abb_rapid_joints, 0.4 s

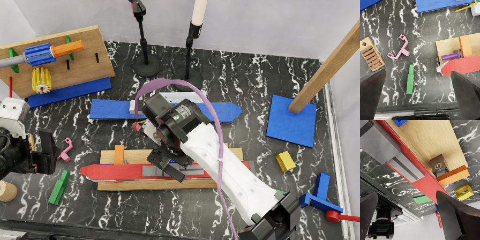R joints 45 116 116 -88 1 -17, 262 -57 177, 4 1 -100, 89 -46 3, 82. L joints 1 52 71 -60 4 4, 232 299 286, 76 -6 -65, -8 -100 -1, 91. Camera 57 -41 893, 41 3 -91, 10 -100 1
T_ROB_R: MoveAbsJ [45.3,116.3,116.4,-87.9,1.5,-17.2], vmax, fine, tool0;
T_ROB_R: g_MoveTo 81.6;
T_ROB_L: MoveAbsJ [1.2,52.4,71.2,-59.5,3.7,3.9], vmax, fine, tool0;
T_ROB_L: g_MoveTo 91.2;

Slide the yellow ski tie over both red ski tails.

T_ROB_R: MoveAbsJ [37.4,110.2,105.0,-81.4,4.4,-2.7], vmax, fine, tool0;
T_ROB_R: g_MoveTo 81.9;
